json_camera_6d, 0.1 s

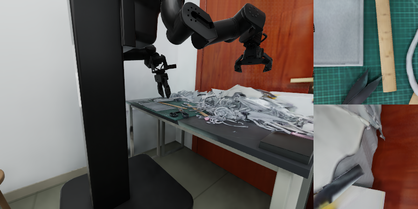R 533 -168 724, 52 43 74, 77 13 -62, 95. L 60 -47 889, 22 92 32, 51 17 -84, 52. Camera 213, 0 -98 -20
{"right": {"position": [0.533, -0.168, 0.724], "rotation": [0.368, -0.891, 0.266, 0.770, 0.132, -0.624], "gripper": 0.095}, "left": {"position": [0.060, -0.047, 0.889], "rotation": [0.831, -0.349, 0.433, 0.510, 0.168, -0.844], "gripper": 0.052}}

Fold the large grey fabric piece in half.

{"right": {"position": [0.533, -0.168, 0.724], "rotation": [0.368, -0.891, 0.266, 0.770, 0.132, -0.624], "gripper": 0.095}, "left": {"position": [0.063, -0.020, 0.885], "rotation": [0.830, -0.351, 0.434, 0.511, 0.168, -0.843], "gripper": 0.039}}
